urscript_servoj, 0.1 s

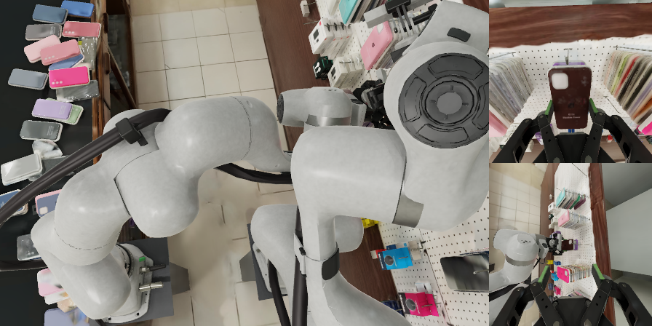R joints -9 -73 1 -126 -24 91 -26, 179 -388 961, 48 -50 -72, 2 -81 58, 91. L joints -57 28 -16 -90 -128 157 143, 267 -559 662, 0 -99 -17, -100 0 0, 75. Camera -83 -30 1423, 31 -12 -94, -15 -99 8
servoj([-0.1649, -1.2713, 0.0091, -2.2032, -0.4236, 1.5838, -0.4523]) # right
rq_move(0) # right
servoj([-0.9896, 0.4888, -0.2821, -1.5733, -2.2350, 2.7487, 2.5044]) # left
rq_move(45) # left

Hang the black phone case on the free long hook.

servoj([-1.0015, 0.5564, -0.2684, -1.5076, -2.3463, 2.6705, 2.6147]) # left
rq_move(157) # left
